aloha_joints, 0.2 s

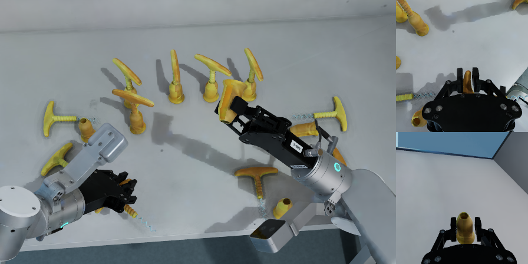R joints 42 31 -49 -67 -60 -39 -55, 522 -53 314, 24 77 60, -39 -49 78, 28. L joints -35 40 41 -97 -42 51 -12, 535 115 75, 57 -48 -67, -66 -75 -2, 13. Camera 149 1 870, 52 -1 -85, -1 -100 1
[-0.603, 0.700, 0.716, -1.701, -0.726, 0.884, -0.207, 0.19, 0.735, 0.541, -0.858, -1.161, -1.045, -0.674, -0.961, 0.39]

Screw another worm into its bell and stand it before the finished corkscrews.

[-0.402, 0.495, 0.528, -1.856, -0.819, 1.068, 0.252, 0.00, 0.881, 0.503, -0.891, -1.020, -1.244, -0.675, -1.137, 0.00]
